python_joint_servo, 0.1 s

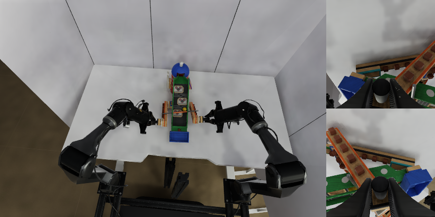R joints 14 80 -60 32 57 83, 281 -139 157, 20 52 -83, -96 -6 -27, 18. L joints -22 77 -55 -25 52 -97, 257 126 138, 19 -46 -86, 98 1 21, 17. Camera -149 49 993, 49 3 -87, 7 -100 1
right.servo_j([0.236, 1.405, -1.049, 0.557, 0.995, 1.443])
right.gripper.move(0.018)
left.servo_j([-0.386, 1.341, -0.962, -0.441, 0.906, -1.695])
left.gripper.move(0.017)

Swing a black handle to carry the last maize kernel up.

right.servo_j([0.235, 1.394, -1.079, 0.541, 0.979, 1.466])
right.gripper.move(0.000)
left.servo_j([-0.386, 1.321, -0.964, -0.446, 0.877, -1.699])
left.gripper.move(0.000)
